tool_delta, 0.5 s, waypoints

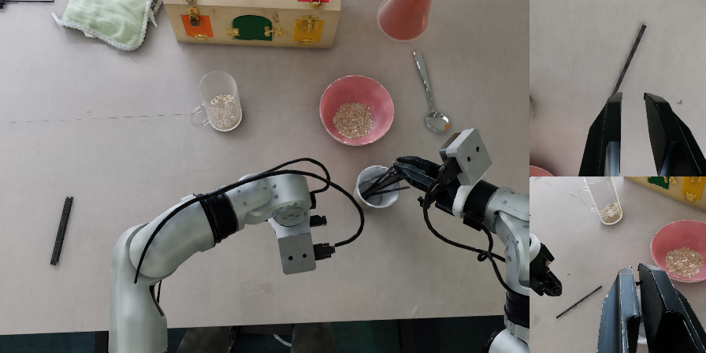R 187 643 169, -70 48 53, 69 26 67, 3. L 35 777 93, 7 98 -17, -99 4 -16, 16. Camera 860, -1 97 23, 100 1 0

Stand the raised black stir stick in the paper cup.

R494517491495491503497 L501497530490488523501
